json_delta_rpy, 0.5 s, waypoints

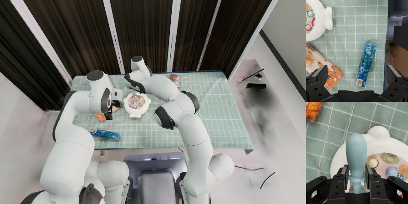R 653 115 116, 0 0 -100, -96 -28 0, 25. L 339 249 327, 4 0 -100, -100 1 -4, 85. Camera -138 2 1166, 54 1 -84, 1 -100 -1

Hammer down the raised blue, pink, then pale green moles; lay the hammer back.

{"right": {"position": {"x": -0.9, "y": -0.4, "z": -18.0}, "rotation": {"roll": 0.1, "pitch": 0.0, "yaw": 0.0}, "grip": 0.00}}
